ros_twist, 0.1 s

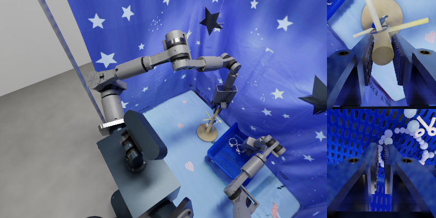R 603 -126 35, 23 14 -96, -45 89 2, 6. L 501 108 268, 0 1 -100, -84 54 1, 19. Camera -81 -212 1117, 32 48 -82, 83 -56 0

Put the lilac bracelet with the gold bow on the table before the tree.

right_twist: {linear: {x: -0.039, y: -0.027, z: 0.181}, angular: {x: 0.00, y: 0.00, z: 0.00}}
right_gripper: {position: 0.000}
left_twist: {linear: {x: 0.000, y: 0.000, z: 0.000}, angular: {x: 0.00, y: 0.00, z: 0.00}}
left_gripper: {position: 0.013}
